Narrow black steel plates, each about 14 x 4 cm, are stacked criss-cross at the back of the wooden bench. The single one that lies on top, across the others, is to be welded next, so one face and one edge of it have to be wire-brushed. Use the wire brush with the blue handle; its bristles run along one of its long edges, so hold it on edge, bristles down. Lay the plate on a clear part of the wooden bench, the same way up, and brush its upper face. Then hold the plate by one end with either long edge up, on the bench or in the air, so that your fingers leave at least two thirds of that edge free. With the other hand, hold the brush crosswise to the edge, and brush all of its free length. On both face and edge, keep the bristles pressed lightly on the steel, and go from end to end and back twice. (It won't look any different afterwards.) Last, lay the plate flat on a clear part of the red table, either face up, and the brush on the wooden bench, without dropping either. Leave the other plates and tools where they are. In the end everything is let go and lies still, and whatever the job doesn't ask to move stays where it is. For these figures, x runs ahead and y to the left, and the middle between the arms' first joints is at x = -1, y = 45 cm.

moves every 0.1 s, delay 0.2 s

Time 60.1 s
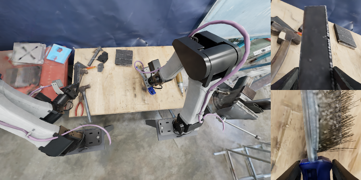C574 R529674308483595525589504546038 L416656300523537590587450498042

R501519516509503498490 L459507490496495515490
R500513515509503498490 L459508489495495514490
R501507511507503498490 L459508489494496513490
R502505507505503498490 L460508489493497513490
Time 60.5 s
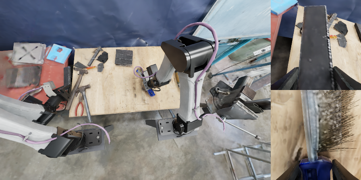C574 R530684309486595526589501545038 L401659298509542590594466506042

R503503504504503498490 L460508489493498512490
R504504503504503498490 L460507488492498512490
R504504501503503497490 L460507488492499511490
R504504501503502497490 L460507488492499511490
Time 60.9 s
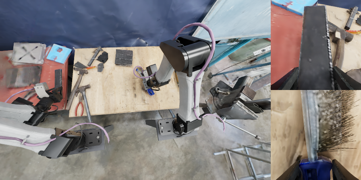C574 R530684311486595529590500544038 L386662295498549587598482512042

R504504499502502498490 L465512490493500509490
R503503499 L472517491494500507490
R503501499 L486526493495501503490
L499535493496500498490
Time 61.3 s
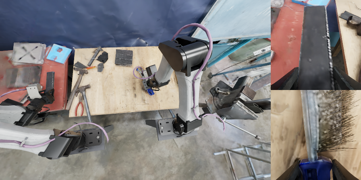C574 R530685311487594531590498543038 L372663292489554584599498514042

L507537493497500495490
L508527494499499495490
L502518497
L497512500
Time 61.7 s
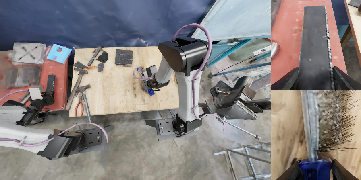C574 R531685311488594532591497542038 L370672290489558581599501513042

L496511501502499500490
L498512499
L501513498
L502511498
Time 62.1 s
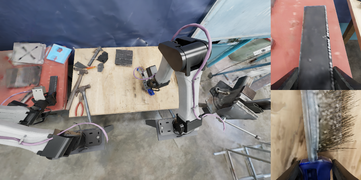C574 R531685311488594532591497542038 L369676291489558581599502512042

L502511497
L501511497501498498490
L500510497
L501508497
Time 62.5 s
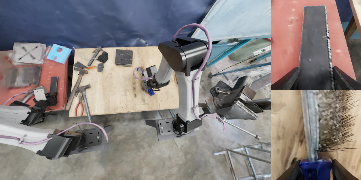C574 R531685311488594532591497542038 L369678290489559580599502512042

L502506497
L502504498
L502504498
L502505498501498498490
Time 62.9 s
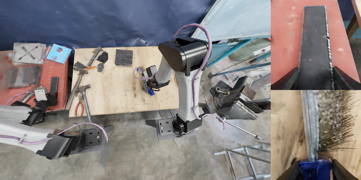C574 R531685311488594532591497542038 L369679290488559580599503512042

L502504498501499497490
L502503499
L502501499
L503501499
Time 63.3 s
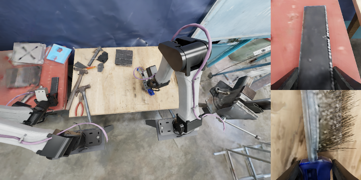C574 R531685311488594532591497542038 L368680290488558580599503513042

L503501499
L504501500
L504501500
L503501500
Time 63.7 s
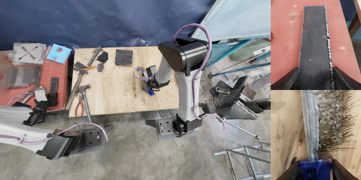C574 R531685311488594532591497542038 L368680290488558580599502514042

L503501500
L503501500
L503500500
L503500500
L502500500
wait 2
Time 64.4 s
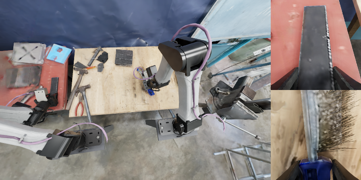C574 R531685311488594532591497542038 L369680290488558581599501514042

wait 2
R500500500500500500527 L501500500500500500523
R500500500500500500527 L500500500500500501523
R500500500500500500524 L500500500500500501520
L499506496496497500500
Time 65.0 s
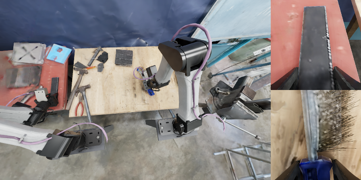C574 R531685311488594532591497542051 L369679290490556582599500513053

L500508494494497499500
L500508494494497499500
L500508494494497499500
R501494498 L500502493495497499500
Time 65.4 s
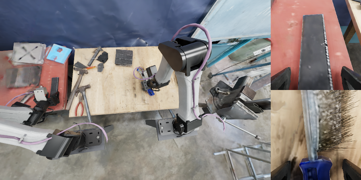C574 R531685311488594532591497542064 L369678291490554584599501511064

R502489496 L501495492497498499500
R504475492 L501478489
R505463490 L497463486
R506454487 L495451482
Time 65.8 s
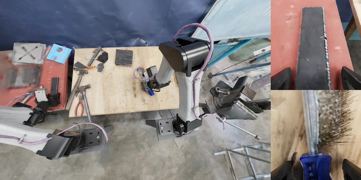C574 R531684309489594531591497542064 L370679289490558581599499513064

R507452484 L498449480
R508464483 L504460483
R508476483496500499500 L510473487500503497500
R507491485495500498500 L512488493500503496500
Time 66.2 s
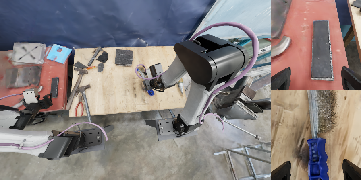C574 R532668307487593535591497542064 L367664284484558580599504516064

R506499488495500498500 L513496496501503496500
R504502492496500499500 L510499498501502496500
R503501495 L506497500502502498500
R502500497 L504496500502502498500
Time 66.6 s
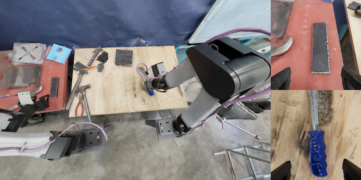C574 R534664304488594533591497542064 L368659281486559579599503515064

R501500498 L503496501503502499500
L502496501
L500496501
L500497501
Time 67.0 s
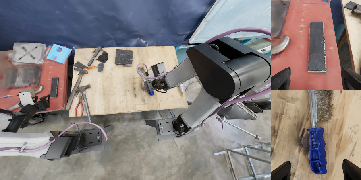C574 R534664303489594532591497542064 L370660281488559580599501514064

L499498501
L499499500
hold
hold
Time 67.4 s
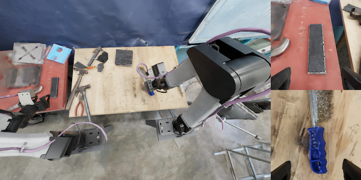C574 R534664303488594531591497542064 L370659281489557581599501513064

hold
hold
hold
hold
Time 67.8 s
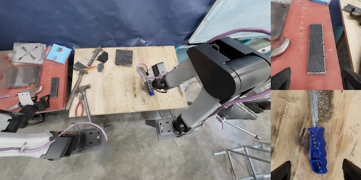C574 R534664303488594531591497542064 L370659281489557581599501513064

hold
hold
hold
hold
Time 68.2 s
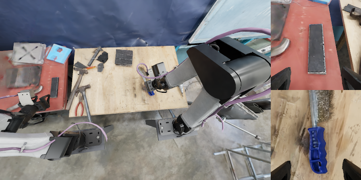C574 R534664303488594531591497542064 L370659281489557581599501513064

hold
hold
hold
hold
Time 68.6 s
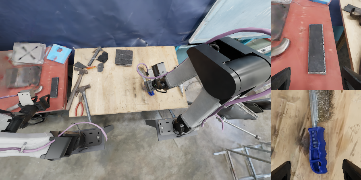C574 R534664303488594531591497542064 L370659281489557581599501513064

done
